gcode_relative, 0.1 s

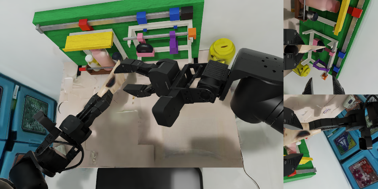R 370 -37 330, 22 89 -41, 56 24 80, 56. L 352 41 256, 83 -51 -25, -38 -82 42, 14. Camera 150 -205 829, 32 21 -93, 3 -98 -21

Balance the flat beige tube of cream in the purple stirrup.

T1 G91 G1 X-6.2 Y-20.3 Z-9.1 A-0.4 B3.2 C0.5 S57.3
T2 G91 G1 X-4.8 Y-8.5 Z-5.7 A-5.0 B1.6 C-5.1 S0.0
